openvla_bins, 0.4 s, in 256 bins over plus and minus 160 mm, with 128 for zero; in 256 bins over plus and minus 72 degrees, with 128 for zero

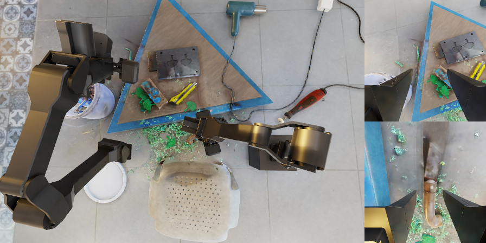R 112 55 749, 8 12 99, 24 96 -13, 44. L -216 -186 518, 3 -47 88, 98 19 7, 58. Camera 796, -5 -10 -99

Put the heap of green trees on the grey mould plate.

140 110 57 132 129 106 255 148 178 187 103 120 145 170
